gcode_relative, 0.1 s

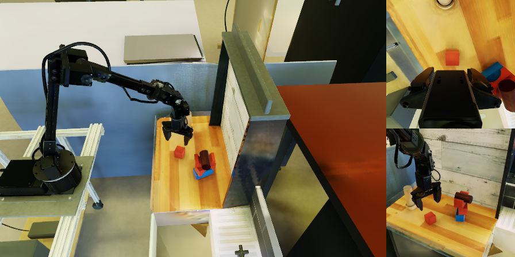R 312 137 89, -1 0 -100, 93 -36 -1, 55. Camera 343 -379 666, 2 70 -72, 100 -3 1

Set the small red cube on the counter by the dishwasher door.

M2
